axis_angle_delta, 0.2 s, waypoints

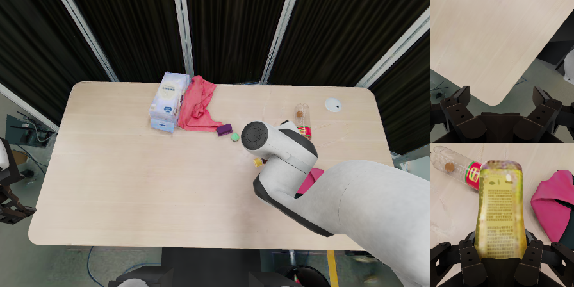R 501 -231 132, 22 -45 -87, -90 -44 0, 54. L 280 440 354, 0 0 -100, -81 -59 0, 85. Camera 206 2 902, 38 1 -93, 5 -100 1

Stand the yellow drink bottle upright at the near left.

right position: -1.2 3.9 0.0; rotation: 0.90 0.41 -0.15 6.5; gripper: 1.4
left position: 0.0 0.0 0.0; rotation: 0.29 0.03 0.96 0.1
